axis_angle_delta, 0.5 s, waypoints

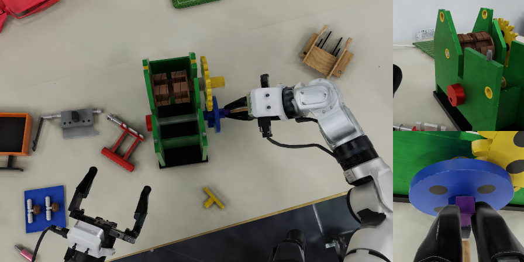R 353 -94 90, 24 84 -48, 96 -14 23, 9. L 264 131 169, 81 -58 11, -58 -81 -1, 81. Camera 149 32 835, 24 -7 -97, -27 -96 0

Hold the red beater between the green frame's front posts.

right position: 0.0 0.0 0.0; gripper: 2.9
left position: 0.0 0.1 0.0; rotation: -0.38 -0.52 0.76 0.2; gripper: 8.2
